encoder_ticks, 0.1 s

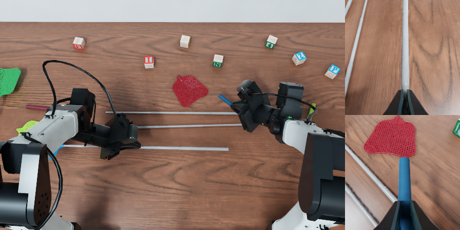R joints -6 103 45 6 -42 -37, 396 -188 72, 54 60 -59, 72 -69 -5, 12. L joints -4 100 52 -43 54 87, 265 101 91, -5 -80 -60, -100 1 7, 6. Camera 3 -16 893, 41 2 -91, 1 -100 -2
1976,3220,2563,2118,1576,1629,12,2002,3191,2643,1554,2667,3033,6

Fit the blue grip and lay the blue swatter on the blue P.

1958,3203,2604,1997,1485,1478,7,2084,3228,2702,1452,2682,3204,2
